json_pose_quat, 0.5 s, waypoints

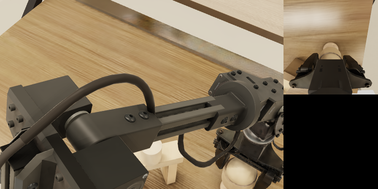R 311 -132 56, -2 1 -100, -8 -100 -1, 50. Camera 3 -154 576, 53 32 -79, 53 -85 0
{"arm": {"position": [0.311, -0.132, 0.056], "rotation": [0.005, -0.999, 0.040, 0.011], "gripper": 0.050}}

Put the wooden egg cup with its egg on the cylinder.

{"arm": {"position": [0.303, -0.132, 0.059], "rotation": [0.005, -0.999, 0.042, 0.007], "gripper": 0.051}}
